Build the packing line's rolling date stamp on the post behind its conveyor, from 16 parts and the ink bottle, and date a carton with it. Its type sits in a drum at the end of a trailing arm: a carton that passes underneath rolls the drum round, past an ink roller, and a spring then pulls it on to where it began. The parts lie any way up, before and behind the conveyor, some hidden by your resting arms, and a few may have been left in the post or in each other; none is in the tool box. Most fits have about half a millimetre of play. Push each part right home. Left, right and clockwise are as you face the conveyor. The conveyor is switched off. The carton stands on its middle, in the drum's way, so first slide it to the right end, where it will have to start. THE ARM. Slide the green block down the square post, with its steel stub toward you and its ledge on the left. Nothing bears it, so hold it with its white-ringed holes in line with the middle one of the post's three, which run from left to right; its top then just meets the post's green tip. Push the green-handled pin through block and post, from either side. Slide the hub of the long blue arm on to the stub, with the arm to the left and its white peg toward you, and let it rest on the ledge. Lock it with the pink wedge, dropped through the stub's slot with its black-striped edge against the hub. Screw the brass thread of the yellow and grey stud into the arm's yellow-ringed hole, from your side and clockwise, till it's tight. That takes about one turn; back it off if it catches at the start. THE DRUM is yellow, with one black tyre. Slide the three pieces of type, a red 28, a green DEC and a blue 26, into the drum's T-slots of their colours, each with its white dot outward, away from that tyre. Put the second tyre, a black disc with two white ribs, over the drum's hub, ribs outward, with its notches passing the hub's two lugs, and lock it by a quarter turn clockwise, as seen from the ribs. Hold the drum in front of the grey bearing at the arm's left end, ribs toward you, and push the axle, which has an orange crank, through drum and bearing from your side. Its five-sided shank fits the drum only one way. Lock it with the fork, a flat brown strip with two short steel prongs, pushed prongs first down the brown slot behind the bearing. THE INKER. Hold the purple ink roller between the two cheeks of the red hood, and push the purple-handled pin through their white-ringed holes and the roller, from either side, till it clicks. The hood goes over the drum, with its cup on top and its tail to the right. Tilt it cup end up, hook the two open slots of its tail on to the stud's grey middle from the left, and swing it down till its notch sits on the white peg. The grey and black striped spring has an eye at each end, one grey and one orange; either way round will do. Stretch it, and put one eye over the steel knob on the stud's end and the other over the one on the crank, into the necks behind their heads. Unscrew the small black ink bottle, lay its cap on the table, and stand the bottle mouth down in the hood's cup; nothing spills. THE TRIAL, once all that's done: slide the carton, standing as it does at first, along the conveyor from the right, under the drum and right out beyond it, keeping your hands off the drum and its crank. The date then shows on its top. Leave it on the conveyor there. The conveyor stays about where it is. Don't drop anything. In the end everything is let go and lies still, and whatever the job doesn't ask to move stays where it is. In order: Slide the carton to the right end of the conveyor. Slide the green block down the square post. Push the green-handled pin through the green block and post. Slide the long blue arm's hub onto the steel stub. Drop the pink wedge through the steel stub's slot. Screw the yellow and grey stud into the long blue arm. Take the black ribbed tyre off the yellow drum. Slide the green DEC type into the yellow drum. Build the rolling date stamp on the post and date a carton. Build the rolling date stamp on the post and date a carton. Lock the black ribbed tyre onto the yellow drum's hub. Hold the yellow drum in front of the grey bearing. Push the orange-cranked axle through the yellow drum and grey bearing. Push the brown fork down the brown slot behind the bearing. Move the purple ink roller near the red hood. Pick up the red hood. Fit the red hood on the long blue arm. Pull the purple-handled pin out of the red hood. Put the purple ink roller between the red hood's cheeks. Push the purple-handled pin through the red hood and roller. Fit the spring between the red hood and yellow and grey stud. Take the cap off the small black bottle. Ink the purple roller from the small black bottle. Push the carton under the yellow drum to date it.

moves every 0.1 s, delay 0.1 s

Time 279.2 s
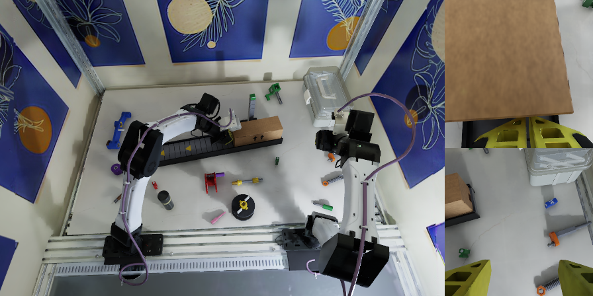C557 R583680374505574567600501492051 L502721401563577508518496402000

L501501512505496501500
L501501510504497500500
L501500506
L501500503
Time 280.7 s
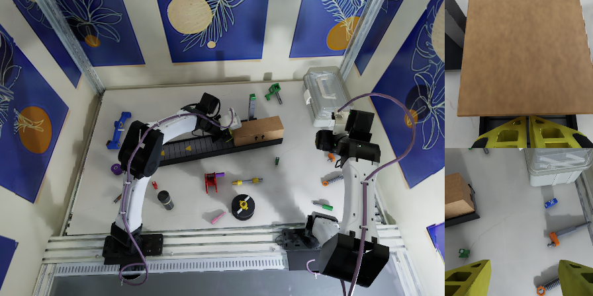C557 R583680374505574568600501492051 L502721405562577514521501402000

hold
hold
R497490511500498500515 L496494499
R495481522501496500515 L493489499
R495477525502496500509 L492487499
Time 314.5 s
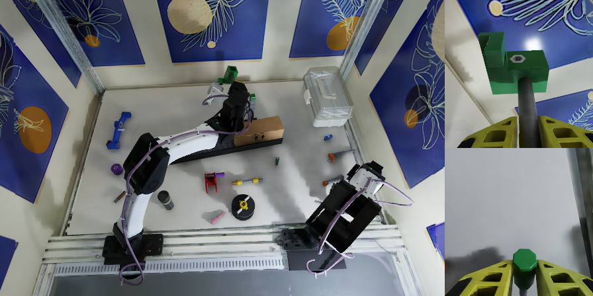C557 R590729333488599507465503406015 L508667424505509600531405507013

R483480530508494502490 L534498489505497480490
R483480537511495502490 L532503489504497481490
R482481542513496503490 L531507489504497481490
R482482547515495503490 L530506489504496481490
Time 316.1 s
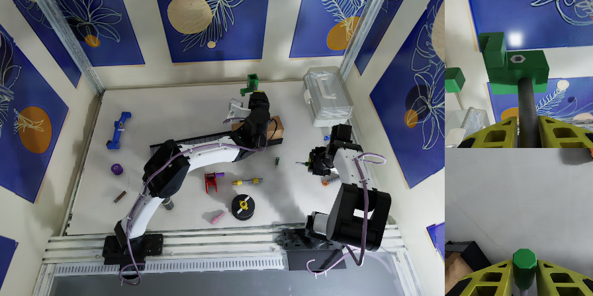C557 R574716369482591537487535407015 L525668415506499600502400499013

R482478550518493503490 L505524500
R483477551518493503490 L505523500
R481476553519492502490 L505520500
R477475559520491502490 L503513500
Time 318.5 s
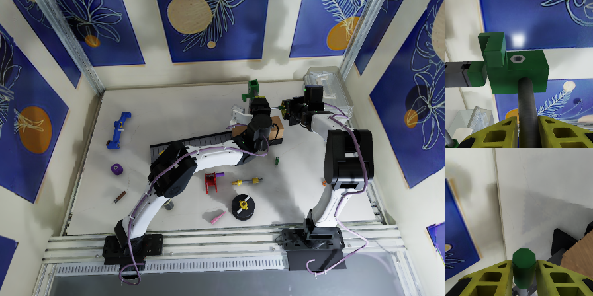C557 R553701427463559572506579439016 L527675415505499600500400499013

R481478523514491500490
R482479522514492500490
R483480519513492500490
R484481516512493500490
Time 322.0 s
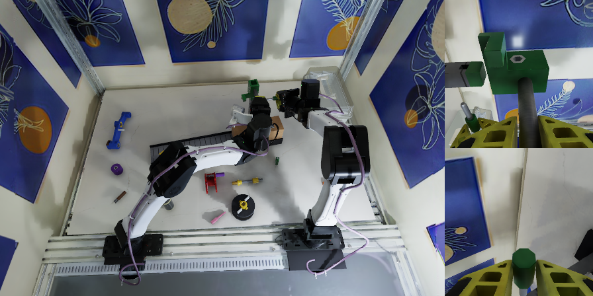C557 R548695434457548576511587452016 L527674415505500600500400499013

L501508500
L501507501
L501507501
L501507500
L501507500
L501506500
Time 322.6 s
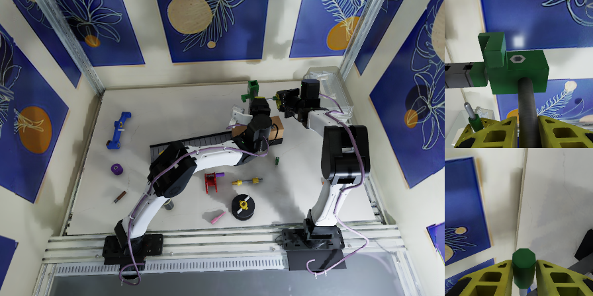C557 R548695434457548576511587452016 L527675415505500600501400500013

L502504501
L502504501
L502505501
L501506501
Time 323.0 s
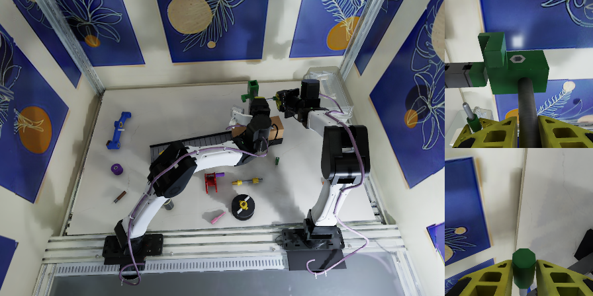C557 R548695434457548576511587452016 L527675415505499600500400499013

L501506501
L501507501
L501507501
L501507501
L501507501
L501507501
L501506501
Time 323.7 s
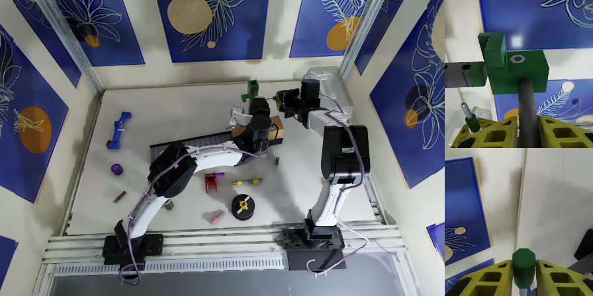C557 R548695434457548576511587452016 L527675415505499600499400499013

L501504500
hold
hold
hold
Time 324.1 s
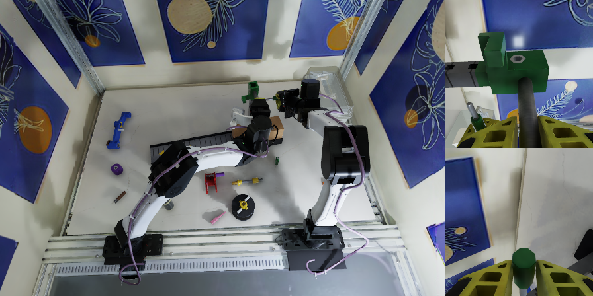C557 R548695434457548576511587452016 L527676415505499600500400499013

L500500500501500500490
L500501500
L500502500
L500504499
L500507500
L500510500
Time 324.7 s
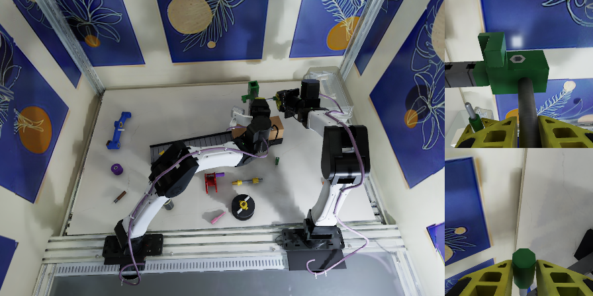C557 R548695434457548576511587452016 L527676415505498600500400498013

L500511499
L500512499
L499513499
L500514500
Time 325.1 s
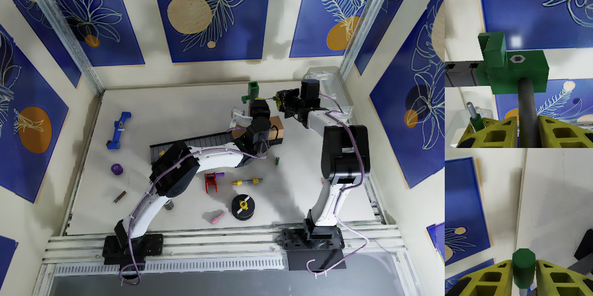C557 R548695434457548576511587452016 L527677415505498600499400498013

L500513500
L500513500498500503490
L500513500498500503490
L499513500498500503490
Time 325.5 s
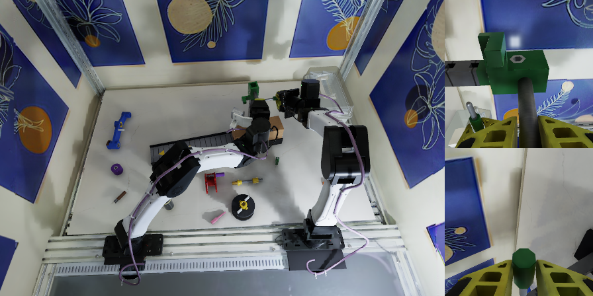C557 R548695434457548576511587451016 L527677415505497600498400497013

L499513500498500503490
L500512500498500503490
L500511500498500503490
L501509500498500503490
L500503500
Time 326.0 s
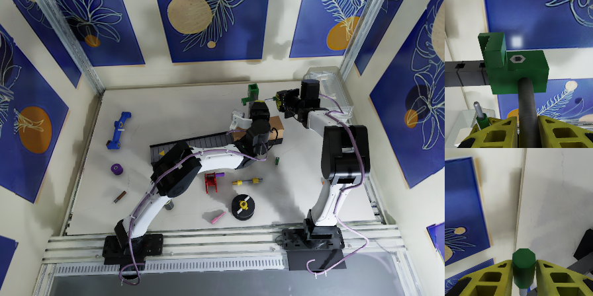C557 R548695433457548576511587451016 L527680415505498600500400498013

hold
L500497500
L500496500
L500496499
L499496500
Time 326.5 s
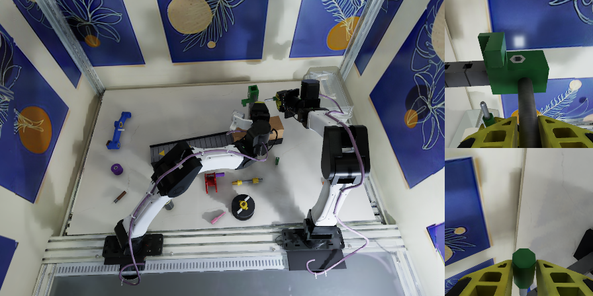C557 R548695433457548576511587451016 L527681415505499600501400499013

L499495500
L499495500
L500495499
L500495499
L500495500
L499495500
L499496500
L500496500
L500496500
L500496500
L500496500
L500500500
L500505500
L500510500
L500514500
L500518500
L500522500
L500527500
L500530500
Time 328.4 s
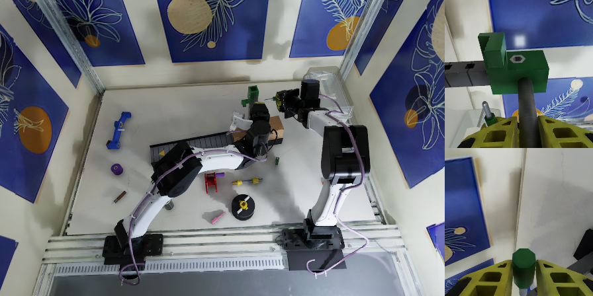C557 R548695433457548576511587451016 L527682415505499600501400499013

L499533501
L499535502
L498533503
L499527502
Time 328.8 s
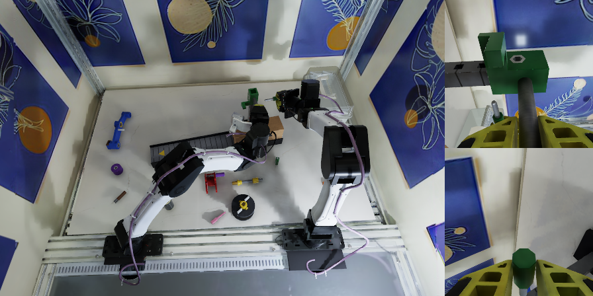C557 R548695433457548576511587451016 L527685415506499600501400499013

L500526501
L500527500
L500529500
L500528500
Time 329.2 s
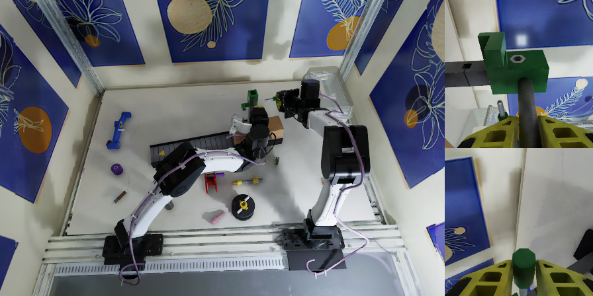C557 R548695433457548576511587451016 L527687415506499600501400499013

L500525500
L500522500
L500521500
L500521500
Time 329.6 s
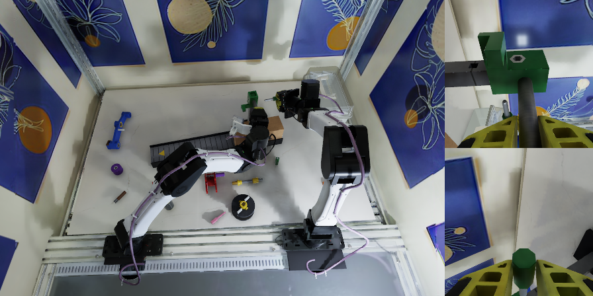C557 R548695433457548576511587451016 L527689415506499600501400499013

L500518500
L500511500
L499504500
hold
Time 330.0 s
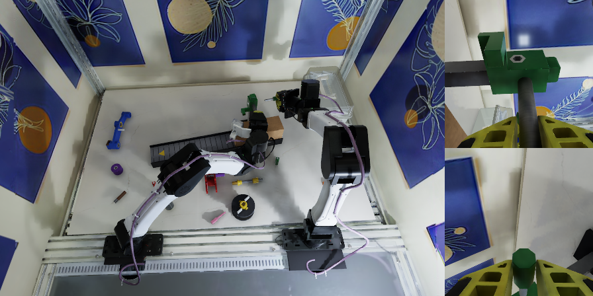C557 R548695433457548576511587451016 L527694415506499600501400499013

L500498500
L500498500
L500498500
hold
hold
hold
hold
L500498500
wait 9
R497500499
R493501498
R491501497
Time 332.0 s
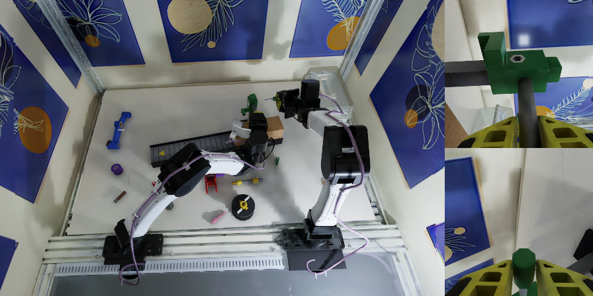C557 R548695433457548576511587451016 L527694415506499600501400499013

R488500497500501501490
R486497498
R486495498
R488492499504500501490
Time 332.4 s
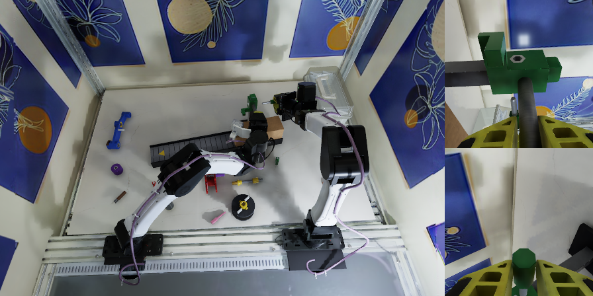C557 R545698432456551574510585448016 L527694415506499600501400499013

R489490500504500500490
R491486502505500500490
R490484503506501500490
R489483503506501501490
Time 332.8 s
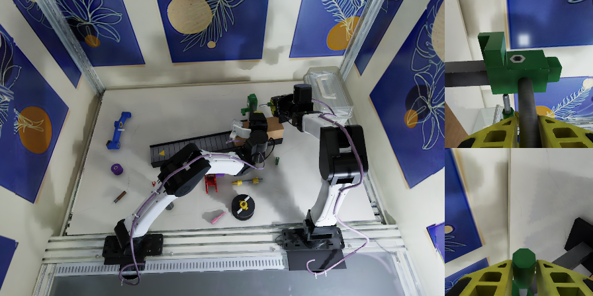C557 R542700430457552573511584447016 L527694415506499600501400499013

R490483503506500501490
R493483503506500501490
R496483503506500500490
R497483503506500500490
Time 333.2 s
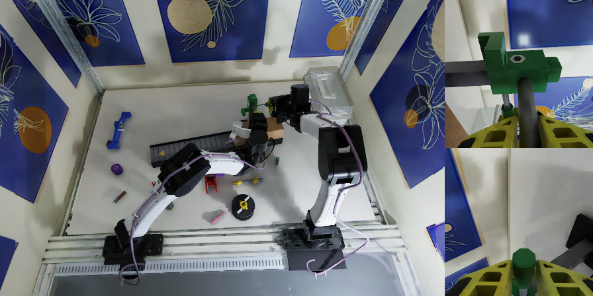C557 R540700430457552573510584447016 L527694415506499600501400499013

R496483503506500500490
R496483503506500500490
R496484503506500500490
R498486502505500501490
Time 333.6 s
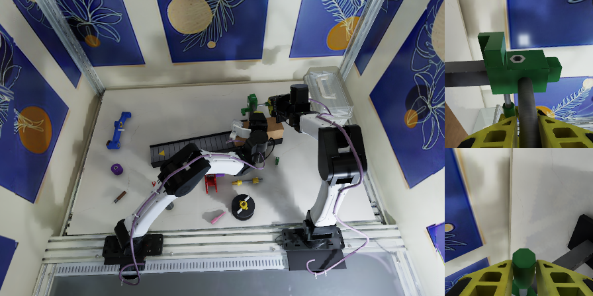C557 R540700431457551574510585448016 L527694415506499600501400499013

R500488501504500501490
R500490500
R500494500
hold
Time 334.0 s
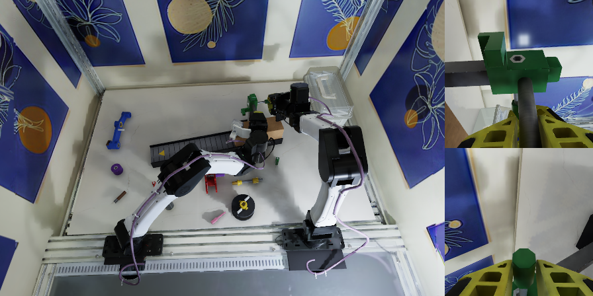C557 R539696431457548576510587451016 L527694415506499600501400499013

hold
R500502499
R500502499
R500502499
R500502500
R500502500
R501502500
R501502500
R501502500
R501502500
R501502500
R501502500
R501502500
R501502500
R500502500
R498502500
R496502500
R494502499
R492502499
R490502498
R489501498
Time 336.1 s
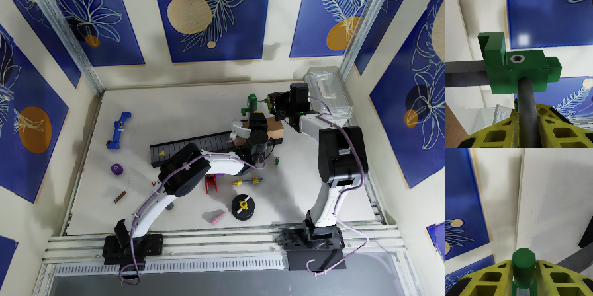C557 R539696431457547577510587452016 L527694415506499600501400499013

R489501498
R490501498
R492501498
R493501498
